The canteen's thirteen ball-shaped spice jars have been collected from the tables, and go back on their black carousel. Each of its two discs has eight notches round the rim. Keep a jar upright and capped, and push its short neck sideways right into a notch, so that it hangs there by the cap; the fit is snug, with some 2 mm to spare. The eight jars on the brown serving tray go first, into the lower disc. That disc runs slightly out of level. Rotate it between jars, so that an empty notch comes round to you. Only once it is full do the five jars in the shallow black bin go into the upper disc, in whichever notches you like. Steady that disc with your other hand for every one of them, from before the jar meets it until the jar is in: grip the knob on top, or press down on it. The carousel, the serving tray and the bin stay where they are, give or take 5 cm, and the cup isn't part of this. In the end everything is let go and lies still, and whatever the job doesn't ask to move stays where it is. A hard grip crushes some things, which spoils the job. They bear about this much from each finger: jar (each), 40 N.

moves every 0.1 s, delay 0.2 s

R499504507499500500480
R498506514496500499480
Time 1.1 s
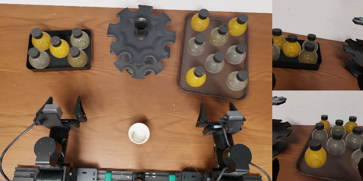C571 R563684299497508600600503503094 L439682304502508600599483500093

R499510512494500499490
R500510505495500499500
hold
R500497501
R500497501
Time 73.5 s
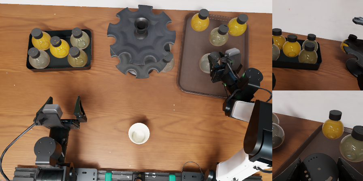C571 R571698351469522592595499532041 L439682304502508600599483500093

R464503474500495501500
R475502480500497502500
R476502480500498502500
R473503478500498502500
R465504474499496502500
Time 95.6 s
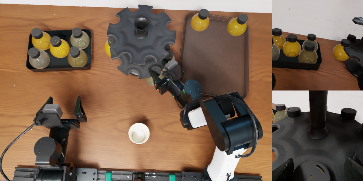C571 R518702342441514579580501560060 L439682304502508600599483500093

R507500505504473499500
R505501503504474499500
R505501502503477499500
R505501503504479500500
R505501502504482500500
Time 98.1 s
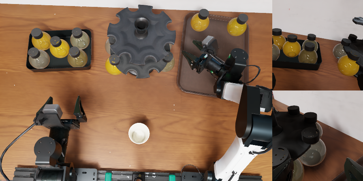C571 R548695361432516572572497569060 L439682304502508600599483500093

R529512531495515500500
R533510538495517499500
R527509527496514499500
R528508528497515499500
R530509532496515500500
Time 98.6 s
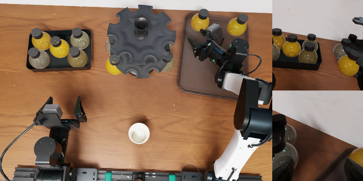C571 R556696374445519581583498556060 L439682304502508600599483500093

R532511536496516500500
R527510526496514500500
R525510522496513500500
R523509520497511500500
R521508519497510500500
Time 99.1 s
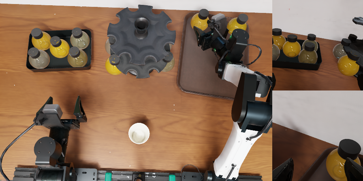C571 R563697385458521588590499544060 L439682304502508600599483500093

R518510515497509500500
R517509512497508500500
R515509510497507500500
R514509508497506500500
R513508508498505500500
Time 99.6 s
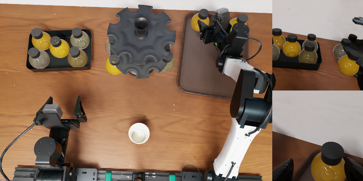C571 R568697392468523592594499533060 L439682304502508600599483500093

R513509508498505500500
R512509507497505501500
R511510504497504501500
R510508502498503501500
R508508501
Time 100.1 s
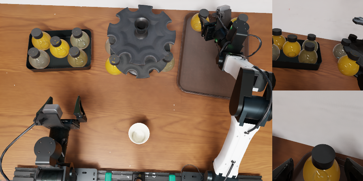C571 R571697396473524593596499528060 L439682304502508600599483500093

R507508500
R507508500
R507508500
R505506500
R504504499
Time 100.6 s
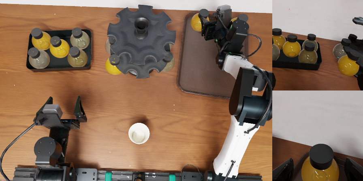C571 R571698396474524593596500527060 L439682304502508600599483500093

R504501499
R503501499
R503500500
R502500500
hold
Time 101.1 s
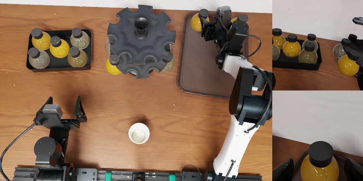C571 R572699396474525593596500527060 L439682304502508600599483500093

hold
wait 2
R499503506
R497505512
R495509516
R494512516
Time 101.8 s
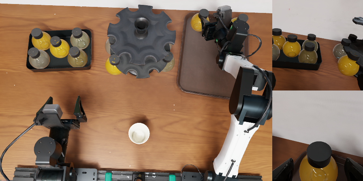C571 R572699397474525593596500526060 L439682304502508600599483500093

R493511515
R492507512
R491505510
R489504509
R488505508
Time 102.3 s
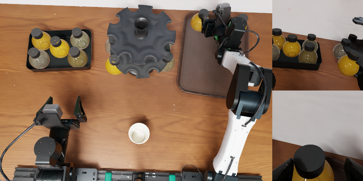C571 R574703403476525594597500525060 L439682304502508600599483500093

R486506508
R486507508
R487505507
R488504504
R489503502
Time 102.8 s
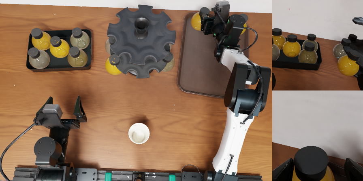C571 R574704406476525594597500525060 L439682304502508600599483500093

R489502501
R489502501
R489502501
R489502501
R490502500
R494502500
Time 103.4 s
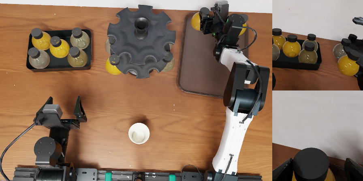C571 R573705407476525594597500525060 L439682304502508600599483500093

R498501500
hold
hold
hold
hold
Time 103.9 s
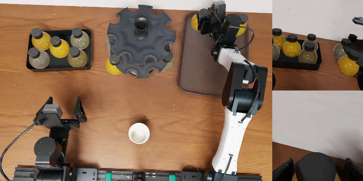C571 R571706408475525593597500526060 L439682304502508600599483500093

R501499500500500499495
R501499500500500499495
R501499500500500499490
R500498500501500499490
R501498500501500499490
R500499500501500499490
R500499500501500500490
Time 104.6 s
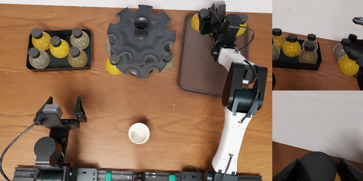C571 R571706407475526593597501526045 L439682304502508600599483500093

R500499500500500500490
R500499500500500500495
R500499500501500500495
R500490500501499500495
R500481500501498500505
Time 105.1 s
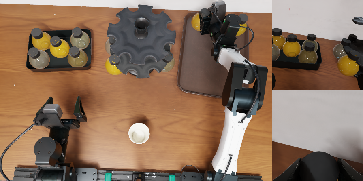C571 R571706407475526593597501526040 L439682304502508600599483500093

R503465490501496500500
R507449480502495500500
R505449466503494500500
R508454457505493500500
R507467453505493500500
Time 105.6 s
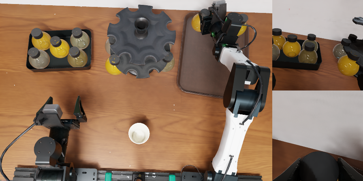C571 R571702405473528592596502527040 L439682304502508600599483500093

R504481464503494500500
R496485464502494500500
R490482459503494500500
R488477453503493500500
R491475465504494500500
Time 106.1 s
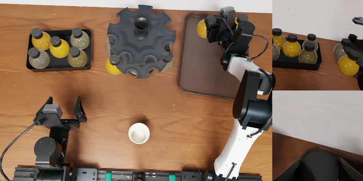C571 R573696392470526592595501531040 L439682304502508600599483500093

R490476465504495500500
R488481460504495500500
R485483453503494500500
R488483465503495500500
R485484465503494500500
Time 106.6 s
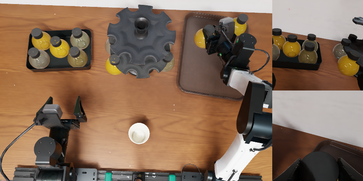C571 R568692376466525591594502535040 L439682304502508600599483500093

R482488462503494500500
R478491455502494500500
R480490465503494500500
R477493466503494500500
R475497463503494500500
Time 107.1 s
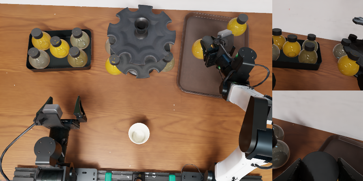C571 R564691364464524590593501537040 L439682304502508600599483500093

R471502457501493501500
R477499468501494501500
R478501469501495501500
R475504467502495501500
R471508461501495501500
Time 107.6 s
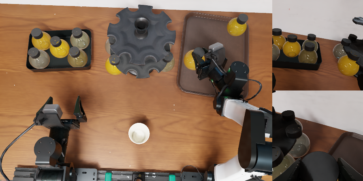C571 R555692351458522588590500543040 L439682304502508600599483500093

R479506470500497501500
R481506471500498501500
R479506469501498502500
R474510464500498502500
R482508472
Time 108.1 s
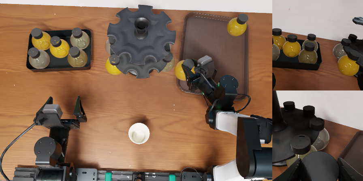C571 R544695340452520586587498549040 L439682304502508600599483500093

R480508477499499502500
R475506479500499502500
R469512477499498502500
R479517481496499502500
R484516491495501501500
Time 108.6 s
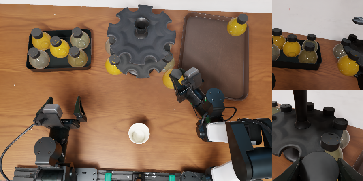C571 R532697331447516583584497554040 L439682304502508600599483500093

R486511498496501501500
R484507501
R486501505
R488498506501501502500
R490498505
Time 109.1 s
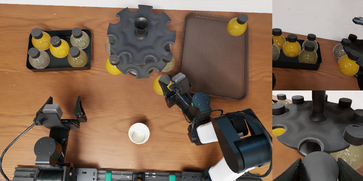C571 R524703329446520581583499556040 L439682304502508600599483500093

R492499504
R492499503500500502500
R492498503
R491498503
R493497502
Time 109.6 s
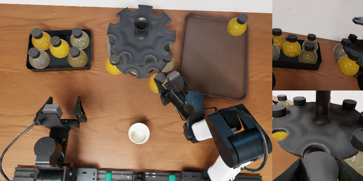C571 R520703331446520582583498556040 L439682304502508600599483500093

R496497501
R498498500
R499498499
R499497499
R498497499
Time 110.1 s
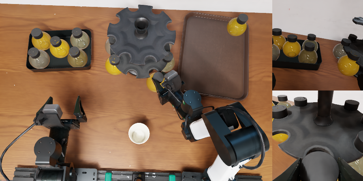C571 R518704332446520582583498556040 L439682304502508600599483500093

R498497499
R499497500
R500498500
R500498500
hold
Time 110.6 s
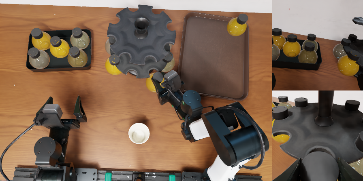C571 R518703331445519582583500556040 L439682304502508600599483500093

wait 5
R499498503
R497498507501499501500
R495498509
R495501510
R494501511
R494501511501499501500
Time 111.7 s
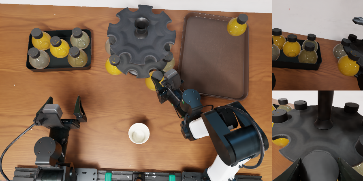C571 R517703333445518582583500556040 L439682304502508600599483500093

R494499510
R494500509
R494499509
R494499509
R495499507
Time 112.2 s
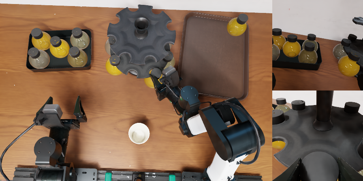C571 R516703335445518582583500556040 L439682304502508600599483500093

R496499505
R497499503
R497499503
R497499503
R497499502
R498499501
